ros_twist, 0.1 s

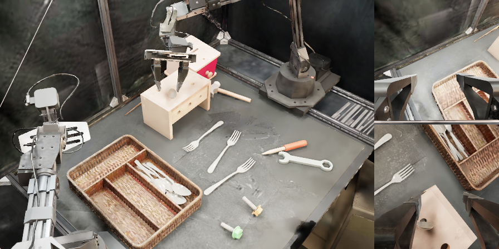R 192 -22 195, -39 50 -77, 57 79 22, 49. L 229 330 220, 66 -38 -65, -50 -87 0, 60. Camera -464 611 917, 49 -53 -69, -74 -67 0

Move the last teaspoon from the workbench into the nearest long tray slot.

right_twist: {linear: {x: 0.062, y: -0.093, z: 0.023}, angular: {x: 0.04, y: 0.46, z: -0.03}}
right_gripper: {position: 0.049}
left_twist: {linear: {x: 0.000, y: 0.000, z: 0.000}, angular: {x: 0.00, y: 0.00, z: 0.00}}
left_gripper: {position: 0.060}
